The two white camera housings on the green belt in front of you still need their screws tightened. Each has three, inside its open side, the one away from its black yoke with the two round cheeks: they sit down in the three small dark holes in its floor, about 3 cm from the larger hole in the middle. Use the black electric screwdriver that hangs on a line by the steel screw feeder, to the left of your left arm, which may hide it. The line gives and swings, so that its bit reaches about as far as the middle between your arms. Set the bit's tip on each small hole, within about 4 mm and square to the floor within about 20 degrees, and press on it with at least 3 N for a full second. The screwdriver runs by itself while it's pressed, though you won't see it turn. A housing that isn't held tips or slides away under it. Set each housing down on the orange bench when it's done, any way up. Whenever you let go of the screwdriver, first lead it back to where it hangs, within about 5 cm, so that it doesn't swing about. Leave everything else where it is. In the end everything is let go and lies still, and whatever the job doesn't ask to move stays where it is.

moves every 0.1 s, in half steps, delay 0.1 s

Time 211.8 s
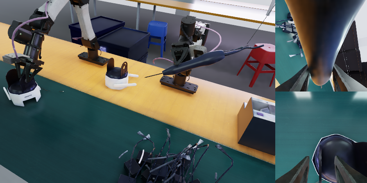C536 R386618421477583449409500542040 L544586404471525408460409488035

R505518509
R503512506
R502504502
R502504500
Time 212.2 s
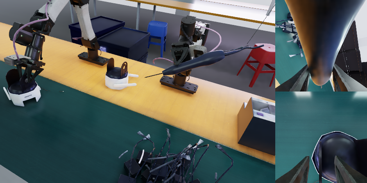C536 R387620422477584450409500542040 L544586404471525408460409488035

R502502500
hold
R502500500500500500460
R502500500500498500460
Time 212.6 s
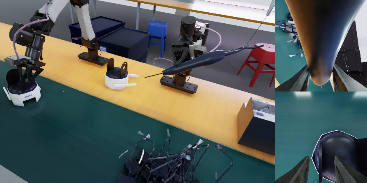C536 R387621422477584450409500542029 L544586404471525408460409488035

R502500500500498500483
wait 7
R500474500
R500450500
R500426500
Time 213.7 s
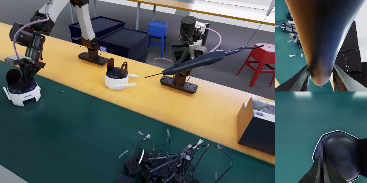C536 R387621422477584451409500542003 L544586404471525408460409488035

R498404498
R495408491494500503498
R493420489489500505498
R495436491489500507498
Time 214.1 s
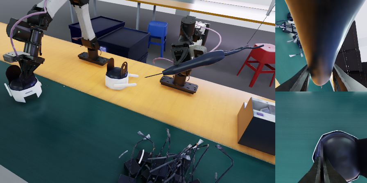C536 R388616423480587455409501542003 L544586404471525408460409488035

R495442491487500507498
R491438487485500509498
R489436485485500509498
R489440485485500509498
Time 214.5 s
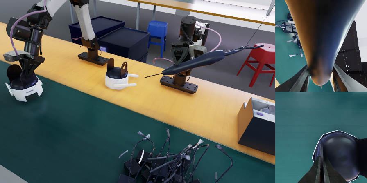C536 R388615424480587456409501542003 L544586404471525408460409488035

R491454485487500507498
R495476491494500503498
R496496496
R496504496
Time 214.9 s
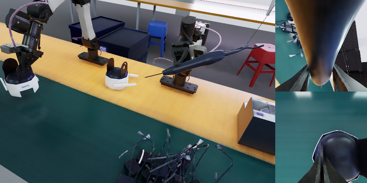C536 R387608423478584450409500542003 L544586404471525408460409488035

R498506498
R498508498
R498508498
R498506498
R498506498
R498506498
R498508498
R498508498
R498508500
hold
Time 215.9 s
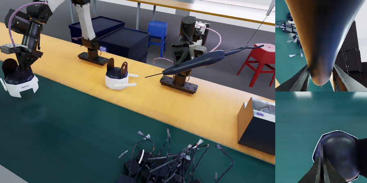C536 R387608422478584451409500542003 L544586404471525408460409488035

hold
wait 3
R520490496503504488498
R539478492508508477498
R559480489514512461498
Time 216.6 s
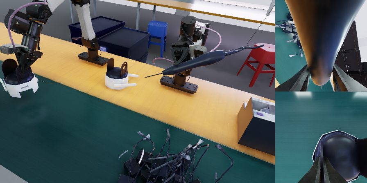C536 R387607421478584451409501542003 L544586404471525408460409488035

R579494493517514451498
R592516507524516442498
R595530515530518439498
R595528517532520437498
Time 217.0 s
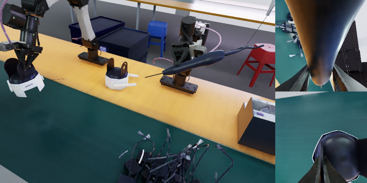C536 R395602416491588453413516546003 L544586404471525408460409488035

R597520515530520437498
R599514517530520437498
R601512517530518437498
R601512517532518437498
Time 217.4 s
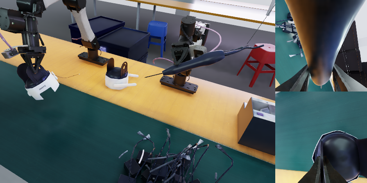C536 R405603413511591460423533555003 L544586404471525408460409488035

R603514518532518435498
R603512518534518433498
R605508518534518433498
R605504518534518433498
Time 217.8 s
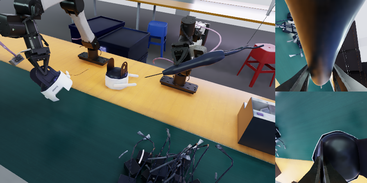C536 R416604410530589466437546563003 L544586404471525408460409488035

R607502518535518431498
R607498518535518431498
R607498516537518429498
R607494516537518429498
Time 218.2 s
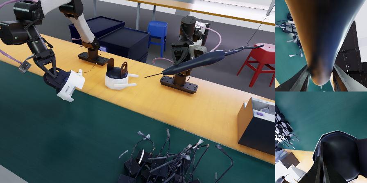C536 R427604408549582469454554570003 L544586404471525408460409488035

R607492514537518429498
R607488512535518427498
R605490512535518427498
R605496512537518425498
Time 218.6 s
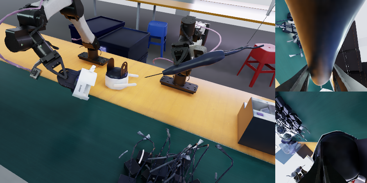C536 R439603406565570470473558577003 L544586404471525408460409488035

R601494512539518425498
R598486507537516427498 L474500516
R590478506533514431498 L453500526
R575472509528512438498 L449502529
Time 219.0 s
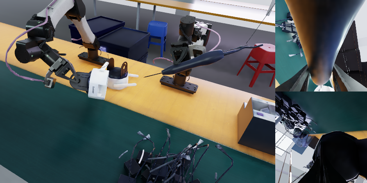C536 R450606404578555471494554584003 L541585406469524408459409489035

R569468513526510442498 L471510513502488500490
R565458512523508444498 L490514497502480498490
R561448514519508448498 L495514491502482498490
R555442515514504453498 L495508493500486502490
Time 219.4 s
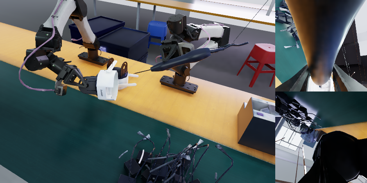C536 R458610402585542469510545589003 L533586410467525409458410490035

R540444520512500463498 L490506495500490504490
R528448521509496471498 L488506497500492504490
R522456524510494477498 L484508497500494504490
R519464532512492479498 L484510497
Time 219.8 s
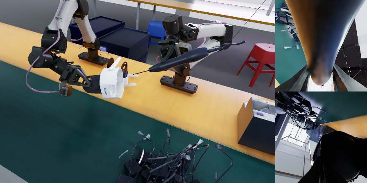C536 R462607400587534465518544588003 L531587409470525408458410489035

R519466534512492481498 L484510499
R519466534512492481498 L482512498
R519470532512492483498 L486514499
R515478528509494487498 L492514497
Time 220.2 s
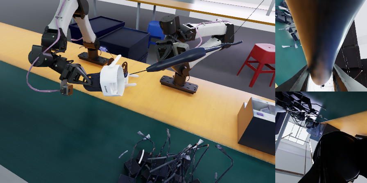C536 R462605401588532466519542589003 L529586409471524407459409489035

R512490519507494491498 L496512500
R507502511505496494498 L498512500
R502506502 L498512500
R500508500 L498512500
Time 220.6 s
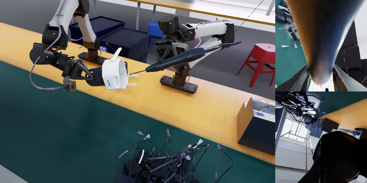C536 R464601404591528470518538591003 L529587409471524407459409489035

R498508498 L498512500
R498508498 L498508500
R498508498 L498504500
R498508498
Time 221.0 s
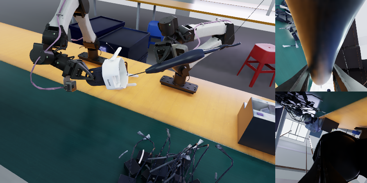C536 R464601405591527470518538591003 L529588409472524407459409489035

R498508498
R498508498
R498508498 L493502493
R498508498 L487508485
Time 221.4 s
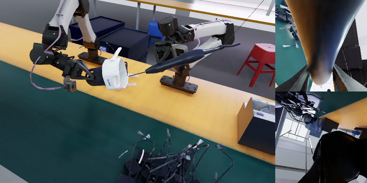C536 R464601405591527470518538591003 L528588409472524407459409489035

R498506498 L482510480
R498506498 L480512478
R498506498 L479506486
R498506498 L478500494500508500490
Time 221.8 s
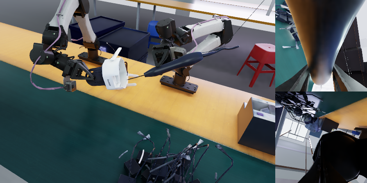C536 R464601405591527470518538591003 L527591406475525406460410487035

R498506498 L478498500500508500490
R498506498 L478498502500508500490
R498504498 L478500504500508500490
L479500506500508498490
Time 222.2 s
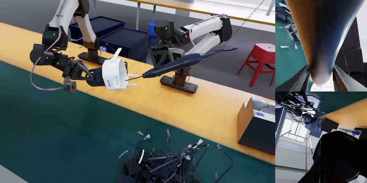C536 R464602404591527470518538591003 L525591405475524406460409487035

L481502506500508498490
L482502504500506498490
L484504504500506496490
L484504504500506496490
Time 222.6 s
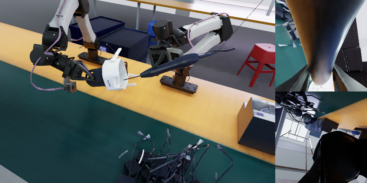C536 R464602404591527470518538591003 L523591405474524406461409488035

L486504505500506496490
L486504505500506496490
L486506503501506494490
L486506503501506494490
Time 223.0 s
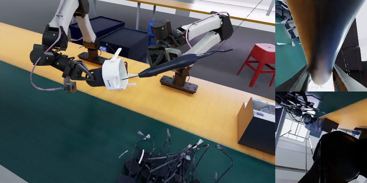C536 R464602404591527470518538591003 L522591406473523406462408488035

L488506503501504494490
L489504505501506494490
L491504505501506494490
L494502503501506494490
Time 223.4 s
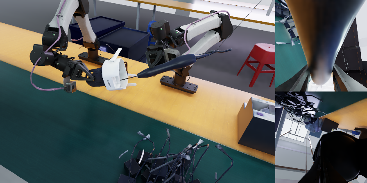C536 R464602404591527470518538591003 L521591406473523406462408488035

L496502504501506494490
L496502504501506494490
L496502504501506494490
L494502503501506494490
L494504503503506494490
L496502504502504496490
L498502502
hold
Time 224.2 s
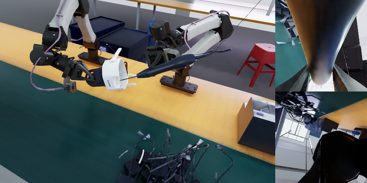C536 R464602404591527470518538591003 L521592406473524407460409488035

hold
L498498502
L498496500
L498494500
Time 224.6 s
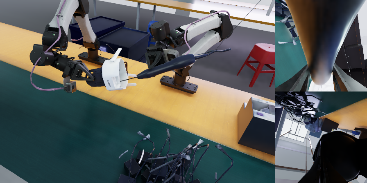C536 R464602404591528470518538591003 L521593406472525407458410488035

L498494500
L498494500
L498494500
L498494500
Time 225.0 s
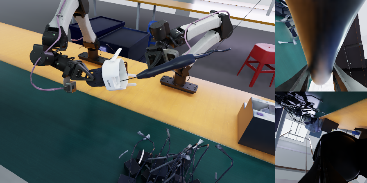C536 R464602404591528470518538591003 L520593406472525407458410488035

L500494500
L500494498
L500496498
hold
L502496498
L496500498
L492504499
L494504499
L496502500
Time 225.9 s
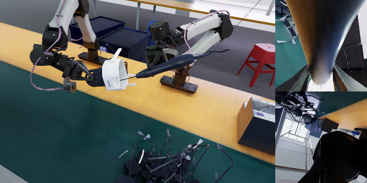C536 R464602404591528470518538591003 L519592406471525408459410488035

hold
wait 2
L498502498498500500490
L496504498500504500490
L494506497502506500490
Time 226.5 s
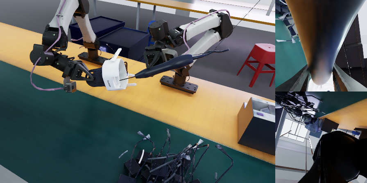C536 R464602404591528470518538591003 L519592406471525408459410488035

L492510497504510498490
L492510499504508498490
L490508501502510498490
L490508503502510498490
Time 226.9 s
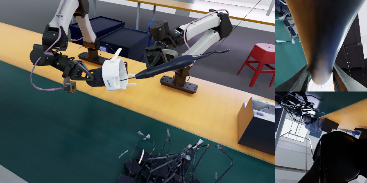C536 R464602404591528470518538591003 L519593405471526408459410488035

L490508503502508498490
L490510503502508498490
L492510503502508498490
L492508503502508498490
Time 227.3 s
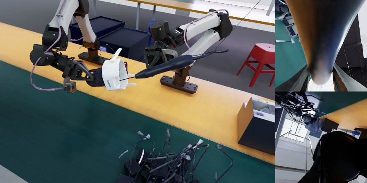C536 R464602404591528470518538591003 L518592405470525408459410489035

L494510503502506498490
L496510504
L500510502
L502508502
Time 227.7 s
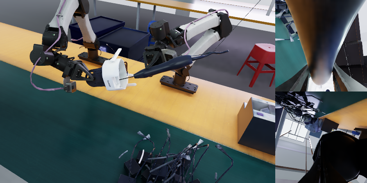C536 R464602404591528470518538591003 L517592406467526409459410489035

L502508500
L502508500
L502506500
hold
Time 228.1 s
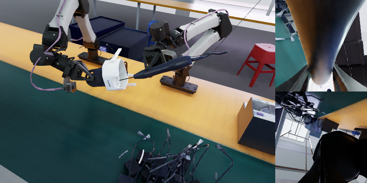C536 R464602404591528470518538591003 L517593406467527409458410489035

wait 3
L500502498504500502490
L498504496506502503490
L497506494508506505490
L493508493509508507490
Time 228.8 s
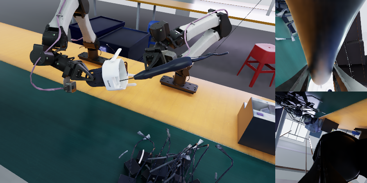C536 R464602404591528470518538591003 L518594405467527410458410488035

L490506497509508507490
L488506503508508505490
L487502507506508505490
L491500505504506504490
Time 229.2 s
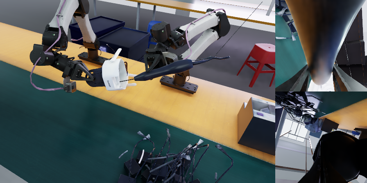C536 R464602404591528470518538591003 L518595404466529411459410486035

L493500505504504502490
L494500503
L494502503
L494500503
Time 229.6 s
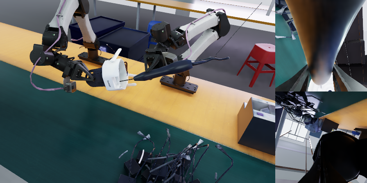C536 R464602404591528470518538591003 L518595404465529411460410486035

L494498503
L494496503
L494494501
L494494501
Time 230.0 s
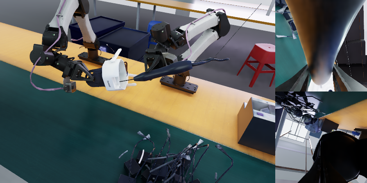C536 R464602404591528470518538591003 L518596404465530411460410485035

L494494501
L494494501
L490496503
L484498504
L477500506
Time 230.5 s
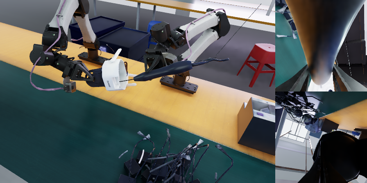C536 R464602404591528470518538591003 L517596404465531412460410484035

R504498500 L475498508
R508496503 L479496506
R512494503 L477494508496504504490
R514492503 L473492508496504504490
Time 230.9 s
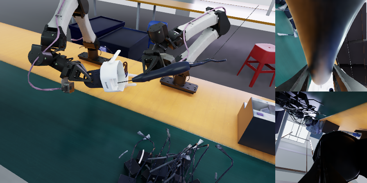C536 R462603404590530468519538590003 L516597405466532412459410483035

R514490505 L473492508495504506490
R516490505501496494498 L475490508495506506490
R518486506501496494498 L479488508495508508490
R517486508501494492498 L479486508495508508490
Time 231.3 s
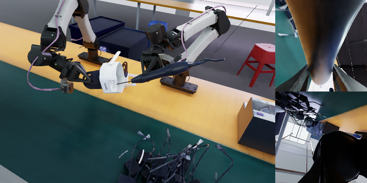C536 R462604403589531467520538590003 L515598405467532411458411483035

R517486508499494492498 L479486508495508508490
R517486508499494492498 L479488508495508508490
R517486508501494492498 L479486508495508508490
R517486508501494494498 L479486508495508508490
R517486508501494494498 L479486508495508508490
R517486508499494492498 L480486504495508508490
R517486508499494492498 L480486502495508508490
R517486508501494494498 L482484498495508508490
R517486508501494494498 L482484494495508508490
R517486508501494492498 L480484496495508508490
R517486508501494492498 L480484496495508508490
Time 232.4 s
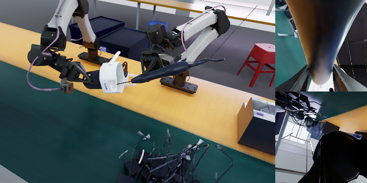C536 R462604403589531467520539590003 L515598404467532411458411483035

R517488510501494492498 L482484500495508508490
R517488510503494494498 L482484500495508508490
R517488510503494494498 L482484502497508508490
R517488510503494492498 L482486502497508508490
R515488509503494494498 L482484502497508508490
R515488509503494494498 L482486500497508508490
R515488509503494494498 L480480498497508508490
R515488509503494494498 L480476496497508506490
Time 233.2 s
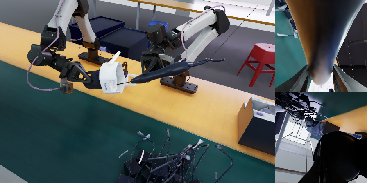C536 R462604403589531467520539590003 L515598404467532411458411483035

R515490509503494494498 L478472494495508508490
R515490509503496494498 L478468494495508508490
R515492511503496494498 L478470496495508508490
R515494511503496494498 L478472498495510508490
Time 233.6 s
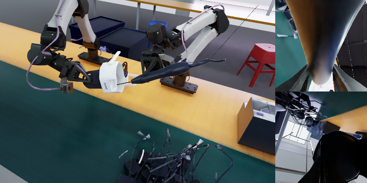C536 R462603403589530467520540590003 L515597403468533411458411482035

R515494513503494494498 L478474500495510508490
R515496513503494494498 L478474502495510506490
R515496513503494494498 L478476502495510506490
R515496513503494494498 L478476502495510506490
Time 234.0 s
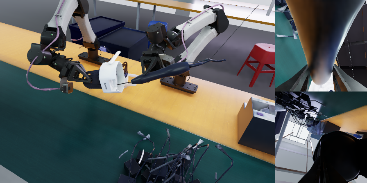C536 R462603402589530467520540590003 L515597402468533411458411482035

R515496513503494494498 L478478502495510506490
R515496513503494494498 L478478502495510506490
R515496513503494494498 L476474502495510506490
R515496513503494494498 L476470502495510506490
R515496513503494494498 L476466504495510506490
R515496513503494494498 L476464504493510507490
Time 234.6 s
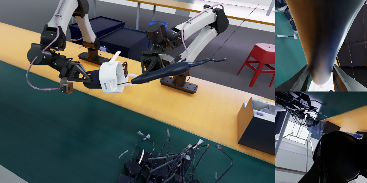C536 R462603402589530467520540590003 L515597402468534411458411481035

R515496513503494494498 L476466504493510507490
R515496513503494494498 L476468504493510507490
R515496513503494494498 L476468504493510507490
R515496513503494494498 L476468504493510507490
